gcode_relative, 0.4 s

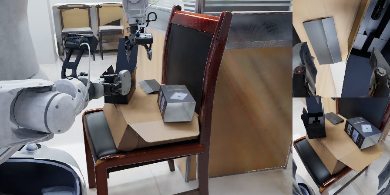R 313 -45 316, 42 91 -3, 91 -42 0, 126. L 411 376 246, 5 -18 -98, -100 -7 -3, 83. Camera 369 -723 532, 6 92 -38, 100 -7 -1

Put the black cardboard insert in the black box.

T2 G91 G1 X28.3 Y17.0 Z-10.2 A-2.1 B0.6 C4.4 S97.6
